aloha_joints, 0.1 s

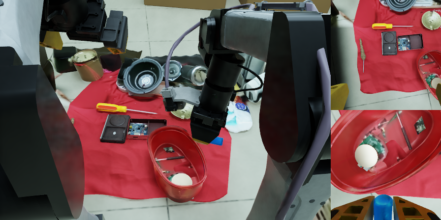R joints 11 94 75 -75 -9 -67, 263 -50 133, -10 15 -98, 97 -20 -13, 17. L joints 13 76 99 -83 6 12, 277 174 326, 50 1 -87, -1 -100 -2, 94. Camera -142 7 551, 75 4 -66, 8 -100 3
[0.220, 1.334, 1.720, -1.450, 0.106, 0.213, 1.00, 0.190, 1.635, 1.303, -1.306, -0.162, -1.170, 0.18]

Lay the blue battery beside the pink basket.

[0.220, 1.334, 1.720, -1.450, 0.106, 0.213, 1.00, -0.030, 1.529, 1.200, -1.219, -0.139, -0.909, 0.00]
